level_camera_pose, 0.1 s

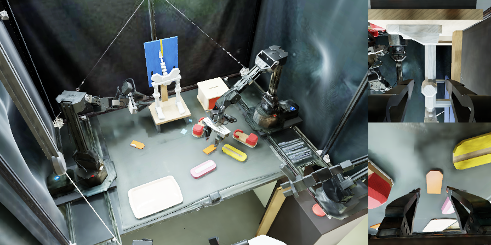R 134 1109 903, -12 97 -21, 65 -8 -76, 51. L -189 981 1076, 91 21 35, -35 0 94, 44. Camera 1153, 0 73 68, 100 0 0
R534777476488597479565492424051 L453745519591521535465500594044

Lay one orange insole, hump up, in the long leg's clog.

R535779475489597479564490424051 L453745519592521534465500594044
